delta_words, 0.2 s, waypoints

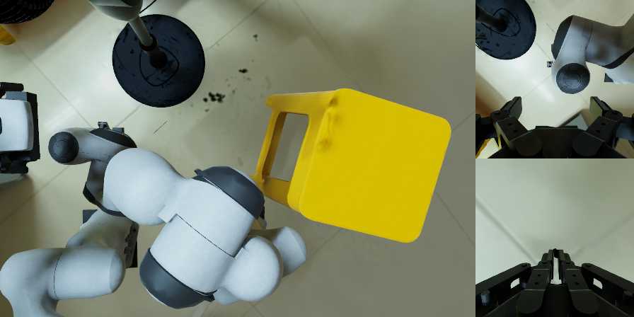R -296 1012 -29, 1 100 1, 0 1 -100, 6. L -306 582 6, 0 100 -2, 1 -2 -100, 85. Camera 1033, 12 99 -8, 99 -12 0

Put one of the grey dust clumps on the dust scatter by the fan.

R right 2 up 5 tipaway 0 close 6 L tipaway 0
